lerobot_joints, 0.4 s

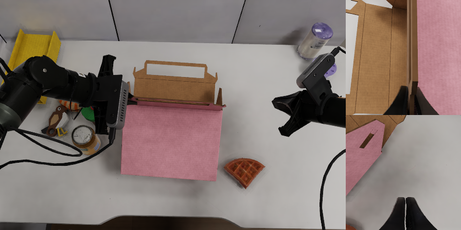R joints -15 77 -50 50 53 -86, 322 -246 230, 48 52 -71, 73 -68 0, 0. L joints -16 88 -68 -42 58 102, 312 93 256, 19 -63 -75, -95 7 -29, 2. Camera 10 5 863, 40 -1 -91, 0 -100 1
{"right_j1.pos": -15.1, "right_j2.pos": 77.2, "right_j3.pos": -49.7, "right_j4.pos": 50.2, "right_j5.pos": 52.5, "right_j6.pos": -86.3, "right_grip.pos": 0, "left_j1.pos": -16.2, "left_j2.pos": 88.3, "left_j3.pos": -68.1, "left_j4.pos": -42.0, "left_j5.pos": 57.6, "left_j6.pos": 102.2, "left_grip.pos": 2}

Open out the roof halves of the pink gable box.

{"right_j1.pos": -15.1, "right_j2.pos": 77.2, "right_j3.pos": -49.7, "right_j4.pos": 50.2, "right_j5.pos": 52.5, "right_j6.pos": -86.3, "right_grip.pos": 0, "left_j1.pos": -15.6, "left_j2.pos": 85.6, "left_j3.pos": -68.7, "left_j4.pos": -43.4, "left_j5.pos": 54.0, "left_j6.pos": 100.9, "left_grip.pos": 0}
